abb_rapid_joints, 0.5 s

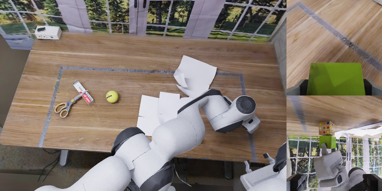R joints -34 27 -39 -154 90 74 50, 273 -480 140, 93 37 0, -37 93 0, 76. L joints -50 60 -8 -64 13 142 31, 480 -426 102, 21 -23 -95, -74 -67 0, 57. Camera 68 -6 1128, 44 2 -90, 6 -100 0
T_ROB_R: MoveAbsJ [-34.2,26.6,-39.0,-153.5,89.7,73.6,50.1], vmax, fine, tool0;
T_ROB_R: g_MoveTo 76.4;
T_ROB_L: MoveAbsJ [-50.0,60.2,-7.5,-63.8,13.3,141.8,30.7], vmax, fine, tool0;
T_ROB_L: g_MoveTo 56.7;

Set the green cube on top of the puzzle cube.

T_ROB_R: g_MoveTo 77.6;
T_ROB_L: MoveAbsJ [-50.1,61.3,-7.1,-63.2,13.6,143.7,30.3], vmax, fine, tool0;
T_ROB_L: g_MoveTo 50.3;
